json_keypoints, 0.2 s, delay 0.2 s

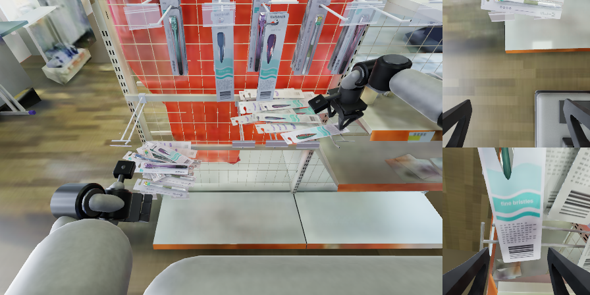R 613 -308 855, 8 -9 -99, 97 22 6, 56. L 360 309 755, 44 8 -89, 0 -100 -9, 89. Base. Camera 64 59 1297, 70 0 -72, 0 -100 0
{"right": {"points": [603.3, -297.4, 973.7, 575.8, -315.9, 852.3, 649.9, -299.4, 856.8]}, "left": {"points": [306.8, 299.0, 862.7, 359.7, 254.3, 750.5, 359.8, 363.1, 760.4]}, "base": [0.0, 0.0, 0.000]}

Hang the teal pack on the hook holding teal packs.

{"right": {"points": [608.1, -294.4, 953.9, 574.0, -322.0, 835.9, 647.3, -301.4, 834.4]}, "left": {"points": [306.7, 299.0, 862.4, 359.7, 254.3, 750.3, 359.7, 363.1, 760.1]}}
